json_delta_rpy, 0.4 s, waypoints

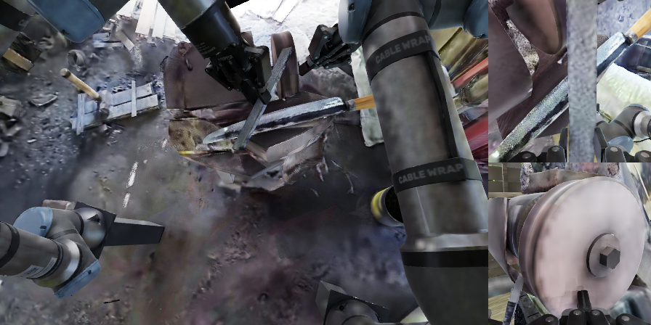R 525 -156 830, -47 69 -55, 23 -51 -83, 0. L 405 -99 900, -25 -52 -82, -6 -83 55, 28. Camera 183 -209 1335, 21 22 -95, 30 -94 -15

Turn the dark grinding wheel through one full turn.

{"right": {"position": {"x": 0.6, "y": 0.2, "z": 0.5}, "rotation": {"roll": 0.1, "pitch": -0.3, "yaw": -0.1}}, "left": {"position": {"x": -2.1, "y": -5.3, "z": -7.6}, "rotation": {"roll": 0.0, "pitch": 0.0, "yaw": -0.1}, "grip": 0.00}}
